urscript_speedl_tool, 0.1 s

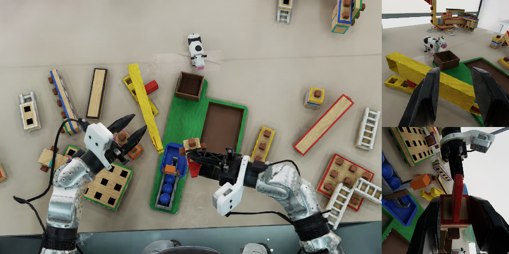R 5 802 187, -95 18 26, -6 -91 40, 31. L -110 814 268, 70 7 71, 71 -11 -69, 34. Camera 928, 0 95 31, 100 0 0

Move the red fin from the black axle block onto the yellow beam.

speedl(in_tool([-0.012, 0.026, 0.014, -0.18, 0.04, -0.46]), a=5) # right
rq_move(255) # right
speedl(in_tool([0.018, 0.077, -0.012, -0.75, 0.05, 0.12]), a=5) # left
rq_move(152) # left
